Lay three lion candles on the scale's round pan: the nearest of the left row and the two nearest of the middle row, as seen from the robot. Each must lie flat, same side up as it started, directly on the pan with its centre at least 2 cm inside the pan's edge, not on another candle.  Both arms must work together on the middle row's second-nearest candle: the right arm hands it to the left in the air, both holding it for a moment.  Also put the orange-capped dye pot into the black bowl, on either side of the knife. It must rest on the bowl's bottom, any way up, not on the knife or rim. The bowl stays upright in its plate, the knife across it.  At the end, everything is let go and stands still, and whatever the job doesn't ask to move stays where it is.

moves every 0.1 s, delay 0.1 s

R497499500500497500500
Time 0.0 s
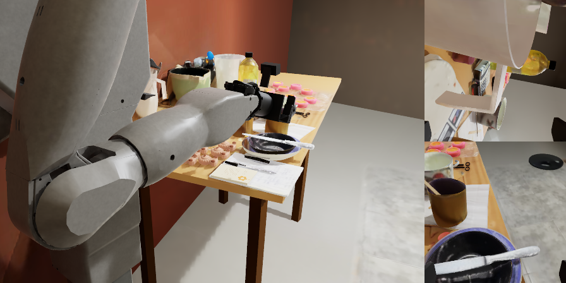C524 R549580478557534575580499440089e449571354 L455581553559535573520406528089e382571413

R496496501499494499500 L503498500
R490493500498488499500 L503498500
R486490500498484499500 L502498501
R485488499498481499500
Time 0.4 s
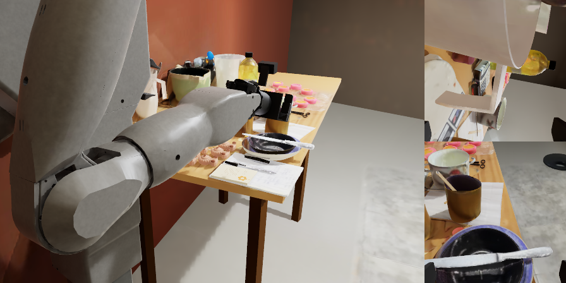C524 R544579479547535581587500450089e453570350 L455581553559535573520406528089e382571413

R485489498497481499500
R484488499497480498500
R484488499497480498500
R484489499498480499500
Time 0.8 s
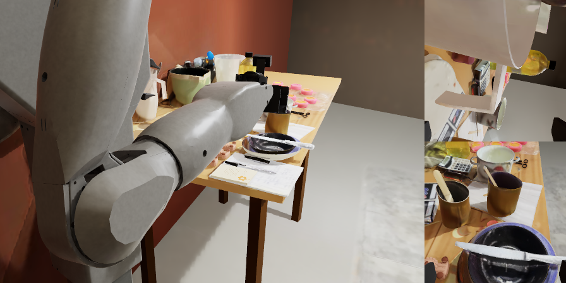C524 R537575479523538590597499476089e467567339 L455581553559535573520406528089e382571413

R485489499498481499500
R484489500498481498500
R484487500498480498500
R485486500498480498500
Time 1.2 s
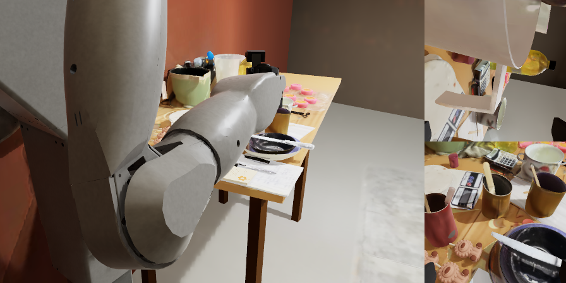C524 R528572478497542591600501503089e482562332 L455581553559535573520406528089e382571413

R486486501498480498500
R486487501498481498500
R488488502499483498500
R492491502500488498500
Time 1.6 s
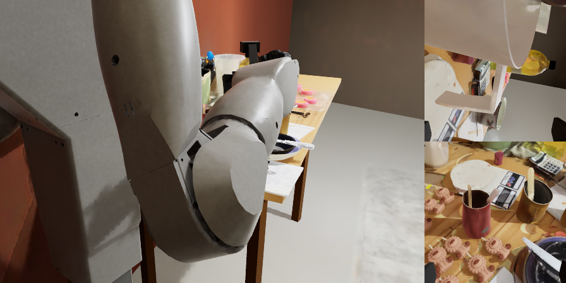C524 R521567477473544586595501530089e498558330 L455581553559535573520406528089e382571413

R495493502500490498500
R495495501499491499500
R494495501499491499500
R498494502500493499500
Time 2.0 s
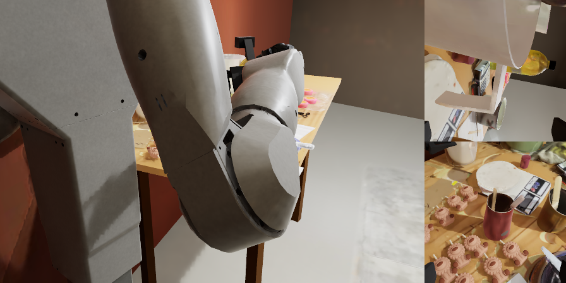C524 R517565477461545580590501544089e507555331 L455581553559535573520406528089e382571413

R499496502500494499500
R497496501500494499500
R496496501500494499500
R499496502500496499500
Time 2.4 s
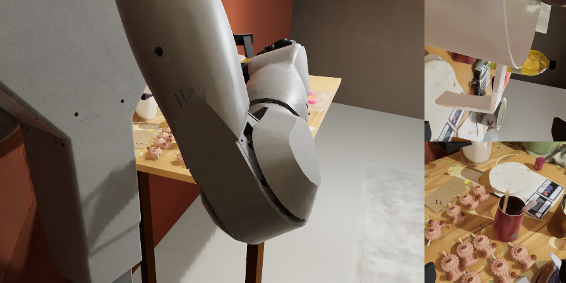C524 R515564477454546576586502551089e512554332 L455581553559535573520406528089e382571413

R502498502
R503499502
R502499501
R502499501
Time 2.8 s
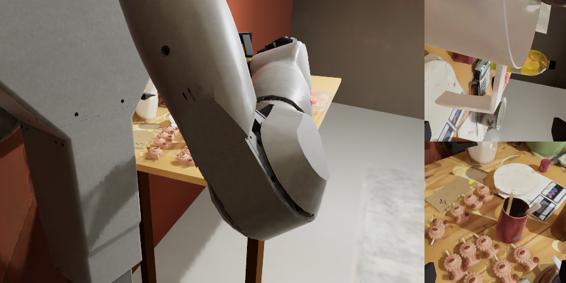C524 R514563477452546575585502553089e514554333 L455581553559535573520406528089e382571413

R502499501
R502499501
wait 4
R498505499499498498500
R495509499498496497500
R489519498495493494494
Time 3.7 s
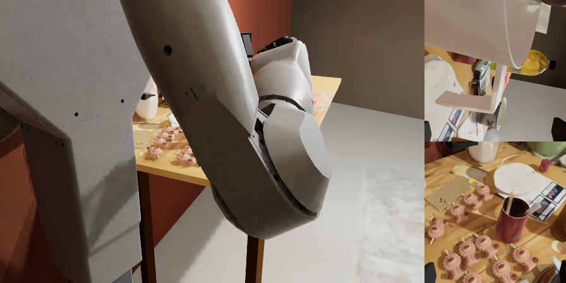C524 R514564477451547574584501555089e515553333 L455581553559535573520406528089e382571413

R486527497494490492494
R484531496493488491492
R486531497492488490495
R492518499495492493500
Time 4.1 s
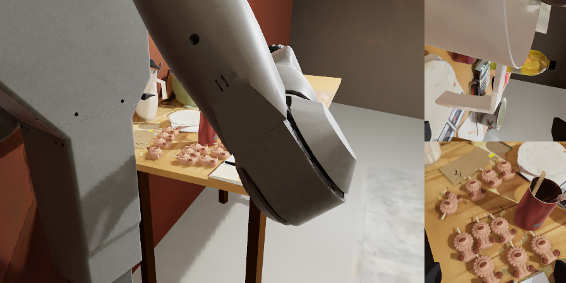C524 R507576476447558561575498567080e522551335 L455581553559535573520406528089e382571413

R492517500496492494495
R489525498495491492495
R489522498495492494500
R491518499495492494495
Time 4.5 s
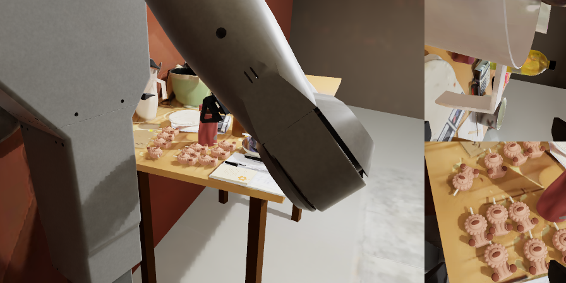C524 R501586474445568549565497576073e528550339 L455581553559535573520406528089e382571413

R490523500494490491495
R492519500496493493500
R491517501496493494495
R492520500496492493495
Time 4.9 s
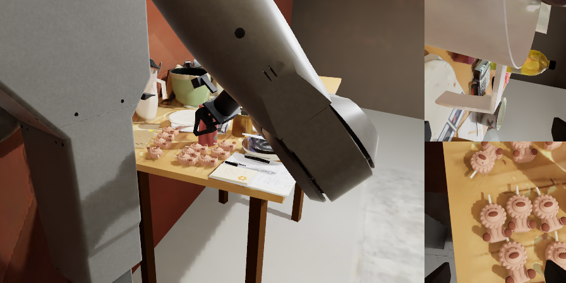C524 R497594473447576538555497583067e531551345 L455581553559535573520406528089e382571413

R489520499495492494500
R493514503497495495495
R495512503498495495495
R495510503498496496500
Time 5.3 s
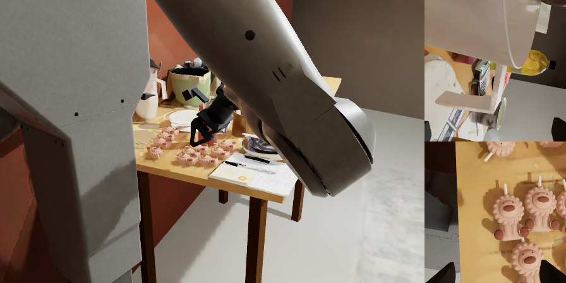C524 R493601472450582527546499589059e533552349 L455581553559535573520406528089e382571413

R493509501498496498500
R495507502498497498500
R496506502499498498500
R496505502499498498500
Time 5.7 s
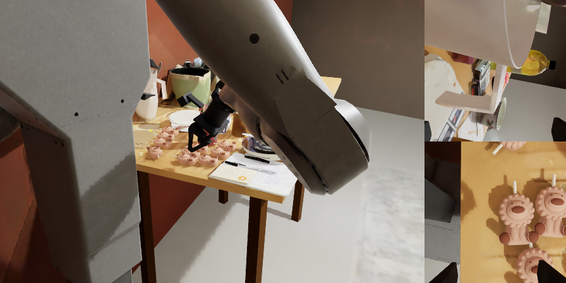C524 R491605472452585522541500591057e533554352 L455581553559535573520406528089e382571413

R496505501499498499500
R495506501499498499500
R497504501499498499500
R497502501
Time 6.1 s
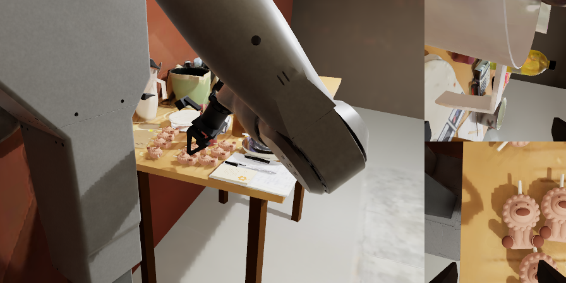C524 R490608471453586519539501592057e533555354 L455581553559535573520406528089e382571413

R499500502
R500500502
hold
hold
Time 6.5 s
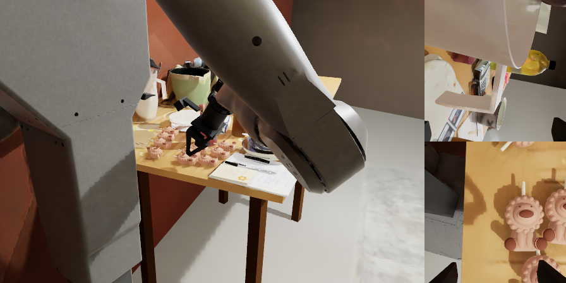C524 R489608471453586518538501593057e533555355 L455581553559535573520406528089e382571413

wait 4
R495507501
R490513503500501499500
R485517504
R484516504
R491514502
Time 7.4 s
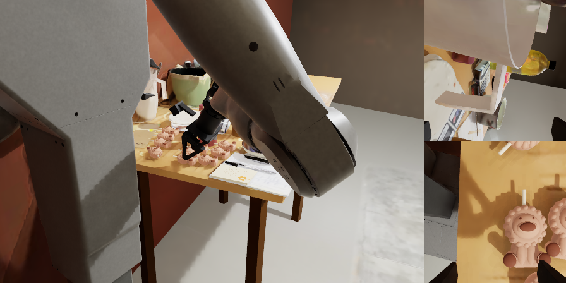C524 R486612473454587519538500592057e531557356 L455581553559535573520406528089e382571413

R497512501
R499511499
R500511499
R496507494
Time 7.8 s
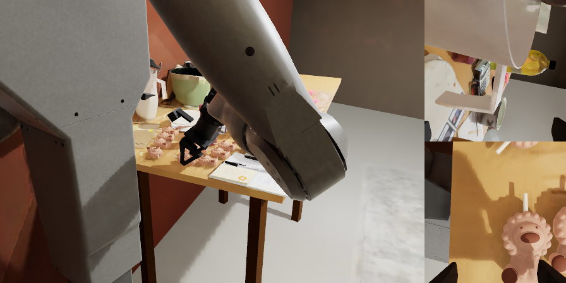C524 R485617474454587519539500592057e529559357 L455581553559535573520406528089e382571413

R493504489
R491504484
R490504481
R491504481
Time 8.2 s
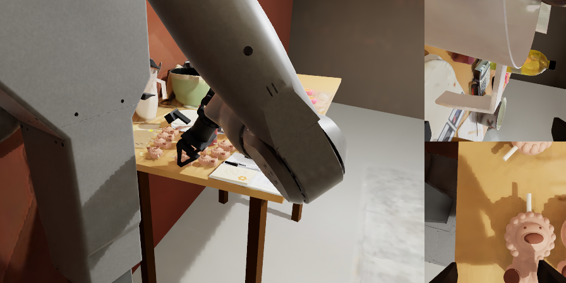C524 R483617473454586521539498592057e528559355 L455581553559535573520406528089e382571413

R492503481
R494491486
R497480491
R503482504498500497491
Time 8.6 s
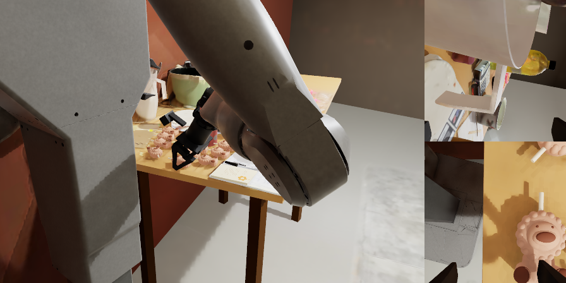C524 R480616467454587519539500592057e528557352 L455581553559535573520406528089e382571413

R506489513498500494491
R510493518498501492495
R505494514500501496500
R502496509500500497500
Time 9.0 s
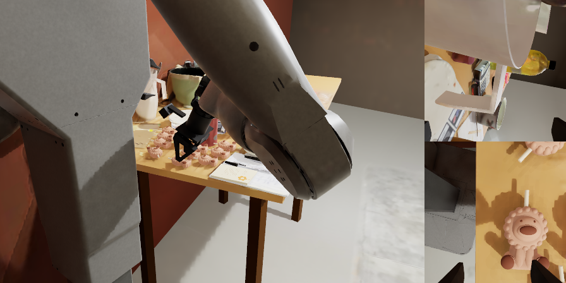C524 R483612471460590517539500592048e530558356 L455581553559535573520406528089e382571413

R502498506498500497500
R502498506498500496500
R504496510499500496500
R505496510499500497500
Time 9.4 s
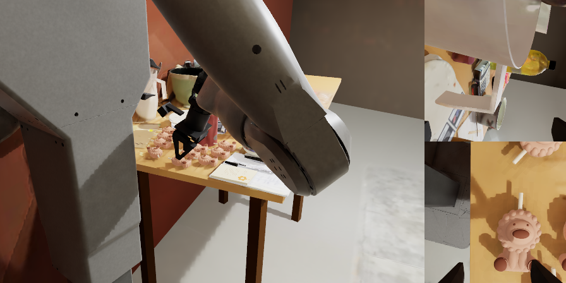C524 R482611472464592514539501592048e531559360 L455581553559535573520406528089e382571413

R505497509499500497500e497505511
R503498507e495506507
R498499504
R498500499
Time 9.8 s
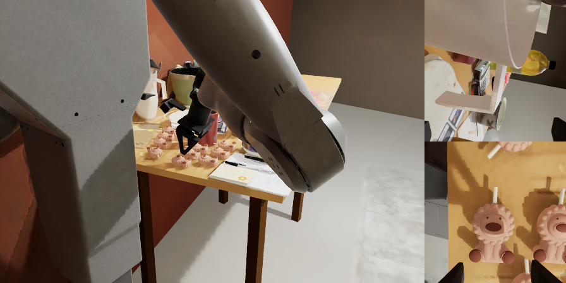C524 R485610476468594514538499592048e531560364 L455581553559535573520406528089e382571413

R499501498
R499501498
R500501498
hold
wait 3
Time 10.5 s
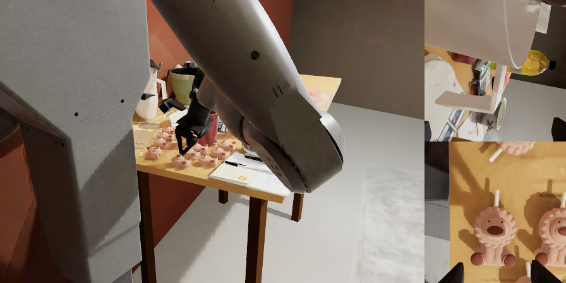C524 R484610476468594514539500592048e530561364 L455581553559535573520406528089e382571413

hold
R496509500500504499500
R492516500499507499500
R491516500499506500500
R490513501
R494511502e484509498
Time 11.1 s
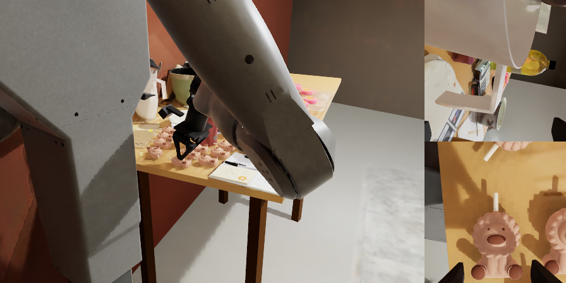C524 R483615476469594515545501589048e527563363 L455581553559535573520406528089e382571413

R497510503e484509498
R495507501
R495505500
R497505501
